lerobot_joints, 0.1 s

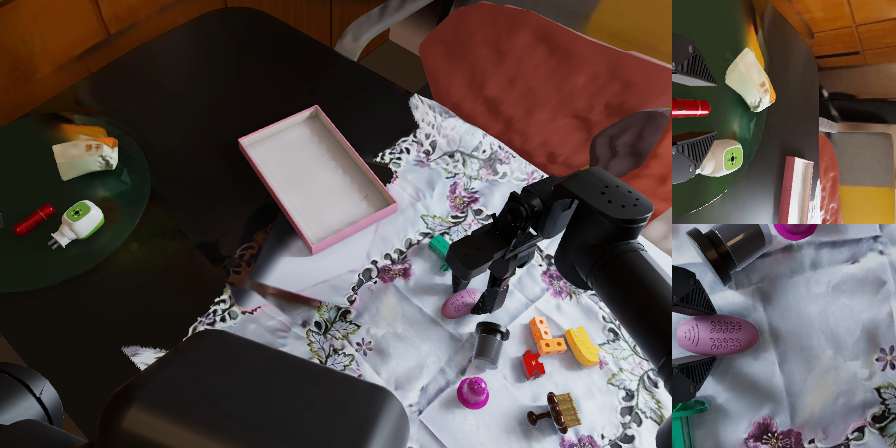R joints -72 -34 85 -66 5 -19 82, 497 -140 16, -13 10 -99, 61 79 0, 39. L joints 27 45 52 -66 32 0 -72, 328 655 106, 87 -32 -37, -35 -94 0, 45. Camera 25 -70 876, 52 19 -83, 34 -94 0
{"right_j1.pos": -72.0, "right_j2.pos": -34.1, "right_j3.pos": 85.1, "right_j4.pos": -66.4, "right_j5.pos": 4.7, "right_j6.pos": -18.8, "right_j7.pos": 82.1, "right_grip.pos": 36, "left_j1.pos": 27.0, "left_j2.pos": 44.9, "left_j3.pos": 52.0, "left_j4.pos": -66.3, "left_j5.pos": 31.8, "left_j6.pos": -0.2, "left_j7.pos": -71.9, "left_grip.pos": 42}

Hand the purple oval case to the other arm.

{"right_j1.pos": -72.5, "right_j2.pos": -34.8, "right_j3.pos": 84.8, "right_j4.pos": -67.7, "right_j5.pos": 4.2, "right_j6.pos": -18.2, "right_j7.pos": 83.0, "right_grip.pos": 0, "left_j1.pos": 28.4, "left_j2.pos": 43.7, "left_j3.pos": 52.4, "left_j4.pos": -70.1, "left_j5.pos": 31.7, "left_j6.pos": 1.0, "left_j7.pos": -70.5, "left_grip.pos": 57}
